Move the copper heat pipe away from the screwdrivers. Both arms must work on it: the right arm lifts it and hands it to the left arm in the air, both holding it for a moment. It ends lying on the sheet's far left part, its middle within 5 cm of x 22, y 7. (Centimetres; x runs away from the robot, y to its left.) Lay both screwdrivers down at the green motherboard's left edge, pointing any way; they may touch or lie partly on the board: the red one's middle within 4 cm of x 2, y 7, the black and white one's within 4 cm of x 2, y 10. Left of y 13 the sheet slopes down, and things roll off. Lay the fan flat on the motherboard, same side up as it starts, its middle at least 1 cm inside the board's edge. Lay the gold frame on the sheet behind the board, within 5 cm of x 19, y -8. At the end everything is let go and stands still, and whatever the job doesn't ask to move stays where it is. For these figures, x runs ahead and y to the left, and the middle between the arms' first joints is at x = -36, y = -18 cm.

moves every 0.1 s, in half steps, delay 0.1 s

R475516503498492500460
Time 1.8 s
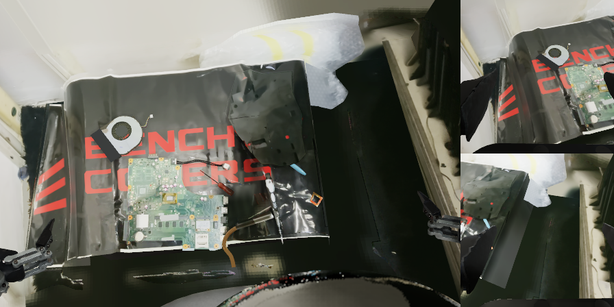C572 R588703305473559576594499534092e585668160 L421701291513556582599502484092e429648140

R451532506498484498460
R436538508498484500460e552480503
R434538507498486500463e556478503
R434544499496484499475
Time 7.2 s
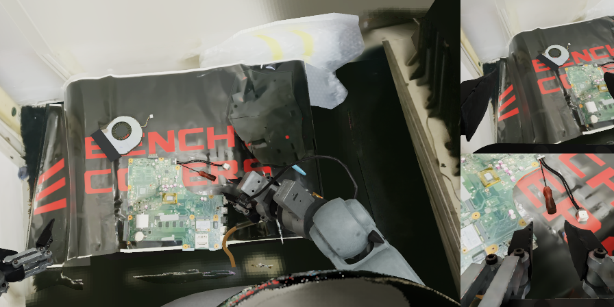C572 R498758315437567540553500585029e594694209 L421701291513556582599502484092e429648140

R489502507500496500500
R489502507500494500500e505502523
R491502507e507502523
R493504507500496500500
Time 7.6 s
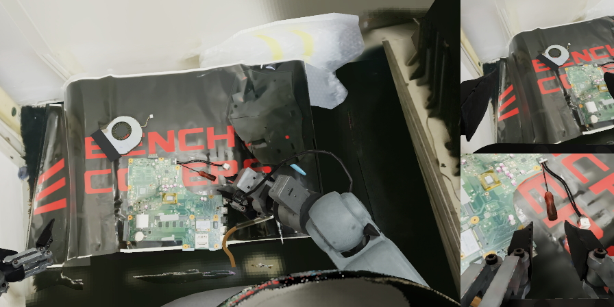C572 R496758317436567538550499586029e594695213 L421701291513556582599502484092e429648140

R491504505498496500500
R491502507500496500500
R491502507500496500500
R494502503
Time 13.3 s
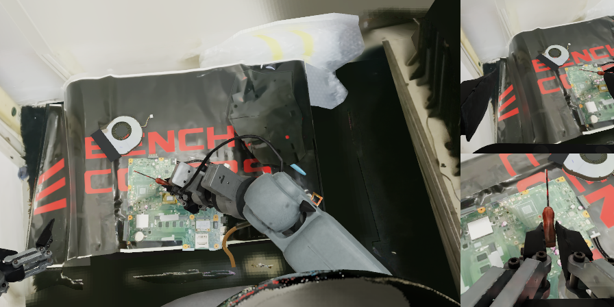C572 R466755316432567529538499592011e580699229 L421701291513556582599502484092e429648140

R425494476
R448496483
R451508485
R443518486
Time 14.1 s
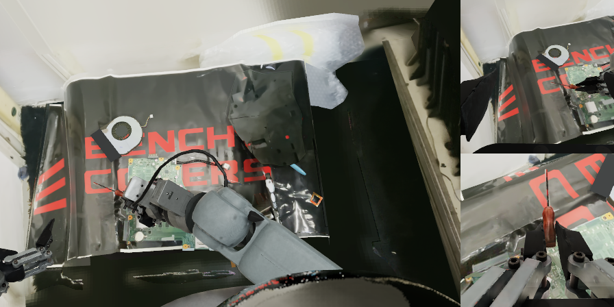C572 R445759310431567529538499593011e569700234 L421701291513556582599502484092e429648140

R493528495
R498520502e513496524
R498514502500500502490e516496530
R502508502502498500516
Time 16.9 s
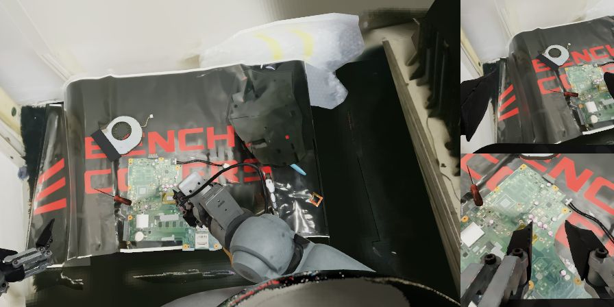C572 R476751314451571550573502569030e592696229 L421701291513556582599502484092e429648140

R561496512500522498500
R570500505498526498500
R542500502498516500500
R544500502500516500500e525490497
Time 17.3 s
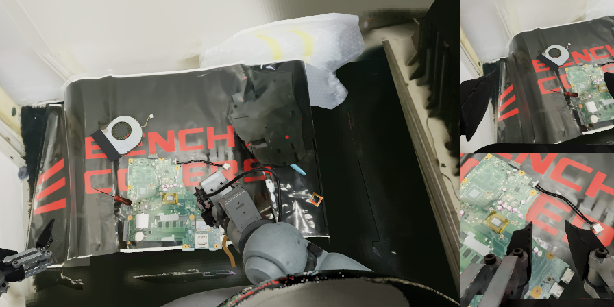C572 R488752315459572556582501557030e596695225 L421701291513556582599502484092e429648140

R562502504500522498500e531488494
R572506502499524496500
R540502499498516500500
R545506498498516500500
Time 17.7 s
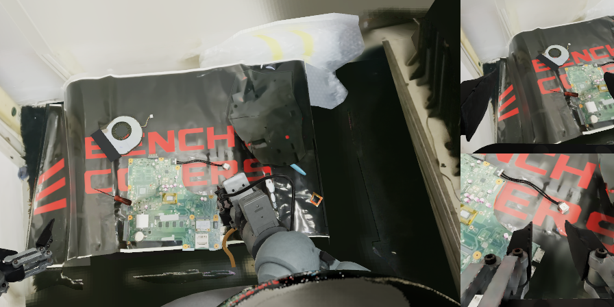C572 R499753315469573560589501545030e600693222 L421701291513556582599502484092e429648140

R561508498498522500500e524488489
R569510495498524498500e529486492
R545504498500514498500
R531506494498512500500
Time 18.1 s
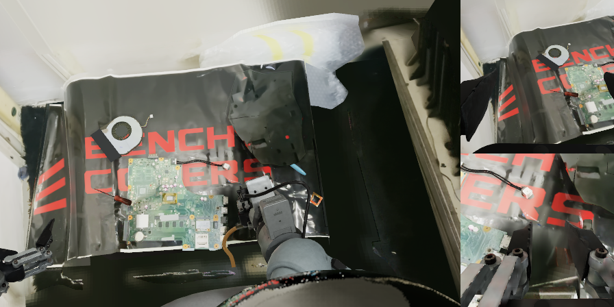C572 R511754315478574563595501532030e604691219 L421701291513556582599502484092e429648140

R537506497500514498500
R533506496500514498500e514492502
R527504497498510500500e517492512
R520500503500506500500
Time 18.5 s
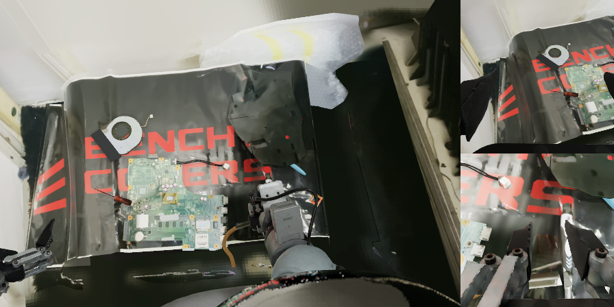C572 R518756313485575564597500523030e606690217 L421701291513556582599502484092e429648140

R516498502502506500500
R514502500500506500500
R514502500500506500500e511496511
R514500502e512494516
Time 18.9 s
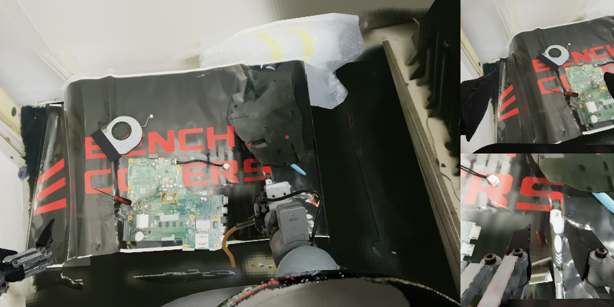C572 R521756313487576564598500519030e607689217 L421701291513556582599502484092e429648140

R510500503502502498500
R508500501500504498500
R506500501
Re505498511
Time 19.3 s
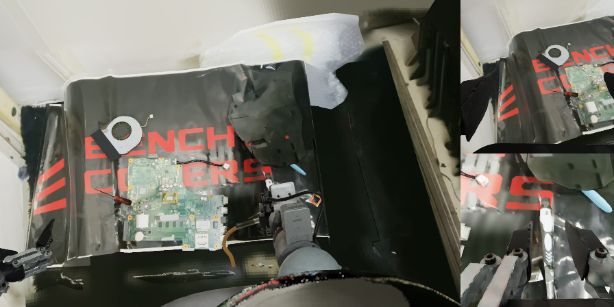C572 R523757313489575565599499517030e609689218 L421701291513556582599502484092e429648140

Re507498511
R499498504
hold
hold
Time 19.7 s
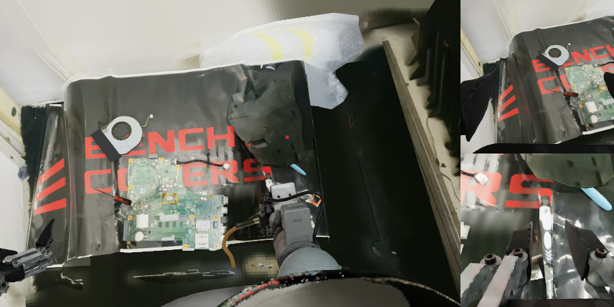C572 R523757313490576565599499517030e609688219 L421701291513556582599502484092e429648140

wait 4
R497512504
R495524509
R493530509
R495530509
R495526505500498502500
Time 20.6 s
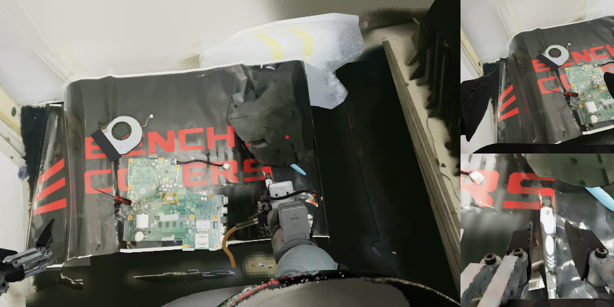C572 R523761315490575565599499516030e608689220 L421701291513556582599502484092e429648140

R496520503
R500514502
R500510502500498500500
R498506502500498500470
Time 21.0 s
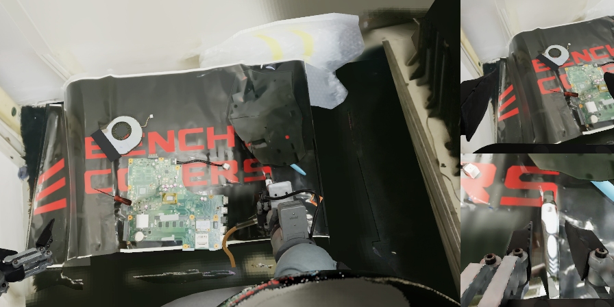C572 R522765316489575565598500517030e607689221 L421701291513556582599502484092e429648140

R500504500500498500470
R498502500500498500480
R498500500500500500485
R500488498500500500485
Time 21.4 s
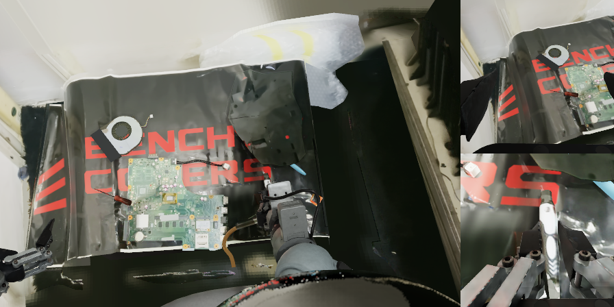C572 R522765316488575565598500518016e608689222 L421701291513556582599502484092e429648140

R500478498500500500485
R492454499
R484436498
R484454500
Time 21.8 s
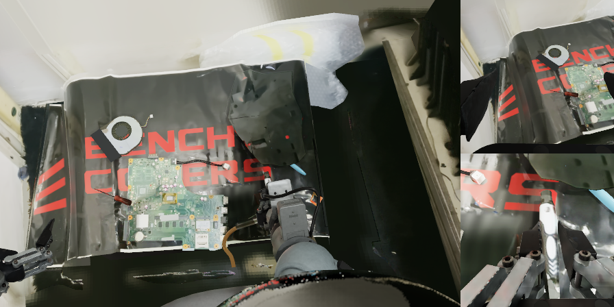C572 R522759316489575565598499518016e608689222 L421701291513556582599502484092e429648140

R490482499e503498506
Re505498507
hold
hold
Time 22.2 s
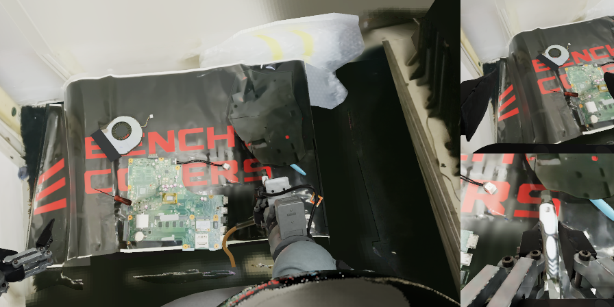C572 R520756315488575565598500518016e608689222 L421701291513556582599502484092e429648140

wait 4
R470498500500492500490
R440498498500482500490
R442500496500484502490
R446502495500488500490
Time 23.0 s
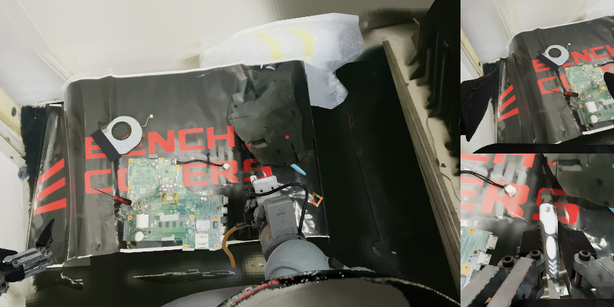C572 R513755315483575564597500525016e606690225 L421701291513556582599502484092e429648140

R434502493498486500490e475512537
R420498493498484502490e470512546
R452498500500490500490
R450502495500490500490
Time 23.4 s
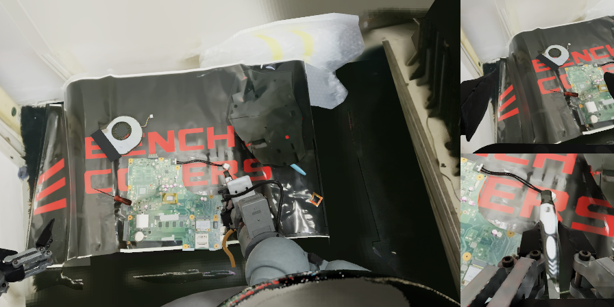C572 R501754315477575562594501534016e601693232 L421701291513556582599502484092e429648140

R436504494500486498490
R420500493500484500490e463508548
R448500495500490500490e482500548
R452498500500490500490
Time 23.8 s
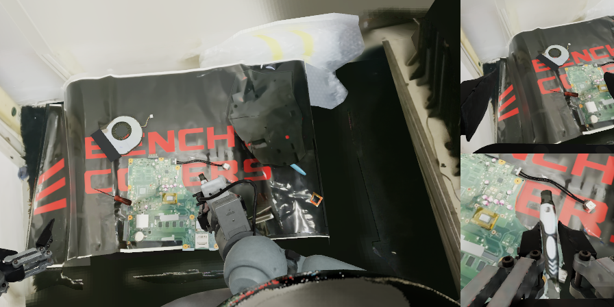C572 R489754313472575560591500542016e595694238 L421701291513556582599502484092e429648140

R436500496500486500490
R422498494500484500490
R448502495500488500490e476496547
R450502497500488500490e478492556
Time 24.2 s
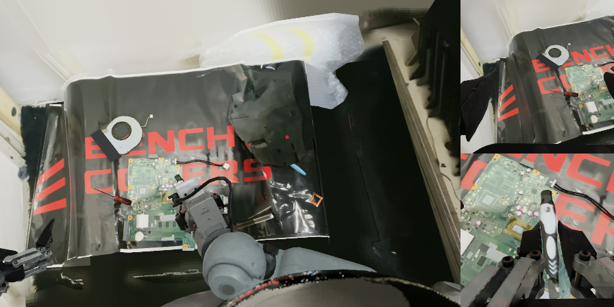C572 R477754312467575557587501550016e589695245 L421701291513556582599502484092e429648140

R441500500500486498490
R424498494500484500490
R446500495500490500490e470492546
R450504495500490498490e469486554
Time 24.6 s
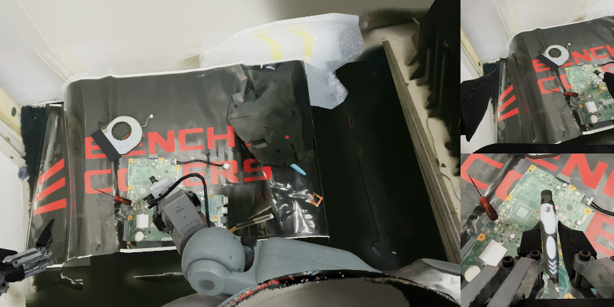C572 R465754312462575554582501557016e582694253 L421701291513556582599502484092e429648140

R437500500502486498490
R422498494500484500490
R452500496500490500490
R452502498500490500490e467480550
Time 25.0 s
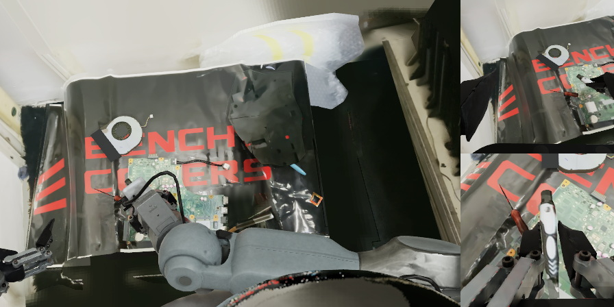C572 R453753311457575550577500564016e575692262 L421701291513556582599502484092e429648140

R438504496500486498490e456472561
R423494502502484498490
R448500497500490500490
R454514496500488500490
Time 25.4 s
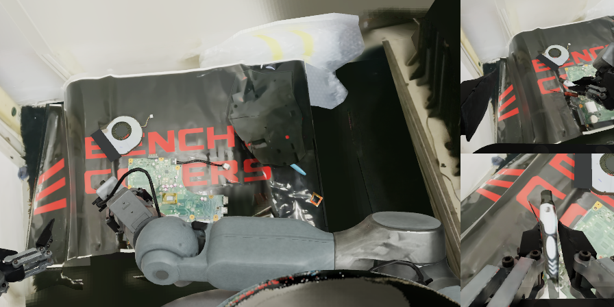C572 R441753310453575547571500571016e566688271 L421701291513556582599502484092e429648140

R442524494500484498490e454472542
R444520499500486498490e452468544
R461524505502482498490
R478540501500478498490
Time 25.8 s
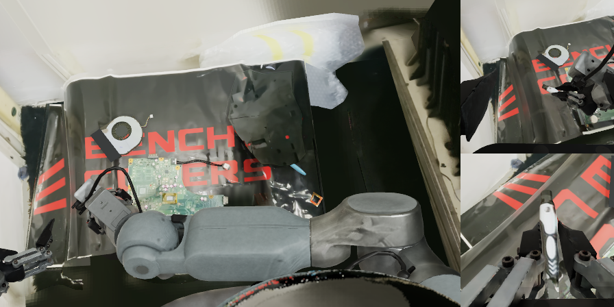C572 R430756309448575541563501578016e559684277 L421701291513556582599502484092e429648140

R490538503500476498490
R496530503500476500490
R501520506502488500490
R507518507
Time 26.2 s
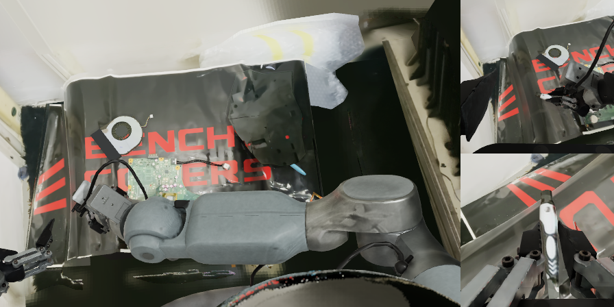C572 R427763309442575532549501587016e558680282 L421701291513556582599502484092e429648140

R500508498500500498515e495492509
R499504494498500500515e494490511
R496480499500498500513
R500468500500500500505
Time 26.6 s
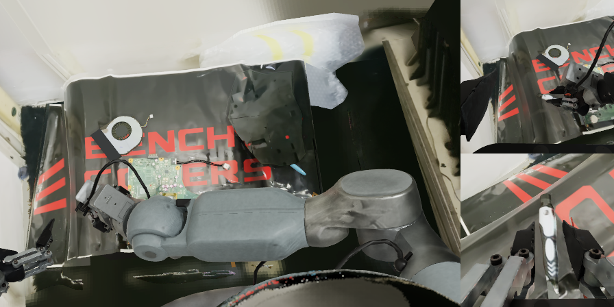C572 R428764309443575532549500587027e558679283 L421701291513556582599502484092e429648140

R511442493
R524426487
R511448489
R497478494
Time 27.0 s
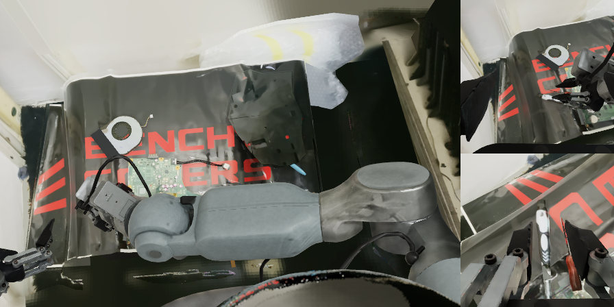C572 R431754308443575533549500587030e562677285 L421701291513556582599502484092e429648140

hold
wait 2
Le520522503
Le542542506
L498496502e551552511
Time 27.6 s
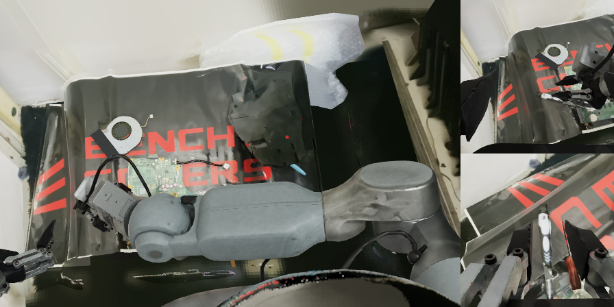C572 R431752308443575532549500587030e563677286 L421702290513557581599501483092e432651141

Le553554513
Le558558518
Le563564525
Le567566529
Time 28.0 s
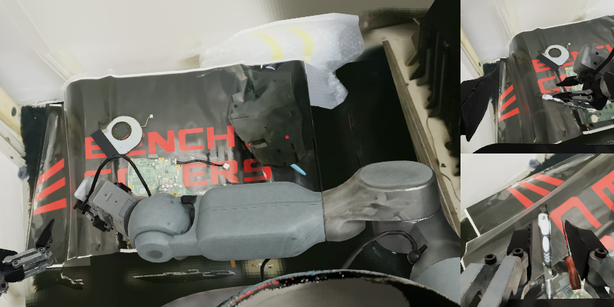C572 R431752308443575532549500587030e563677286 L421701290513556582599502483092e440659143

Le568566533
Le569564539
Le571564544
Le570562548
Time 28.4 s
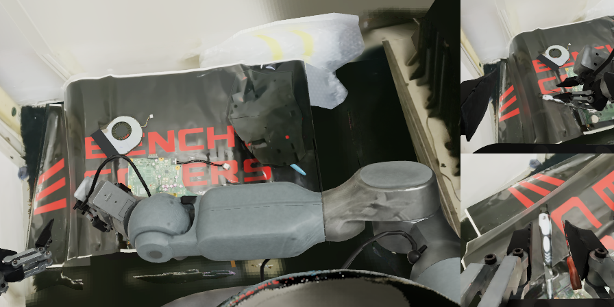C572 R430752307443575532549500587030e563677286 L421701291513556582599502483092e450668148

Le568560551
Le567556555
Le565554557
L502504500
